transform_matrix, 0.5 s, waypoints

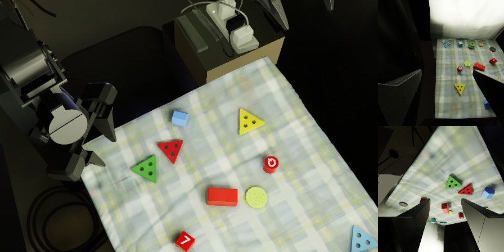R 361 -148 124, 36 29 -89, -71 70 -6, 50. L 359 252 288, 78 -1 -63, 0 -100 1, 86. Camera 718 -159 935, -37 19 -91, 46 89 0
right matrix: -0.601 -0.715 0.357 0.361 -0.653 0.697 0.295 -0.148 -0.460 -0.056 -0.886 0.124; gripper: 0.050
left matrix: 0.632 0.003 0.775 0.359 0.013 -1.000 -0.006 0.252 0.775 0.013 -0.632 0.288; gripper: 0.086

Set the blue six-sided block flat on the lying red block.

right matrix: -0.609 -0.705 0.365 0.353 -0.645 0.707 0.290 -0.154 -0.463 -0.059 -0.885 0.125; gripper: 0.049
left matrix: 0.632 0.004 0.775 0.359 0.014 -1.000 -0.006 0.252 0.775 0.014 -0.632 0.288
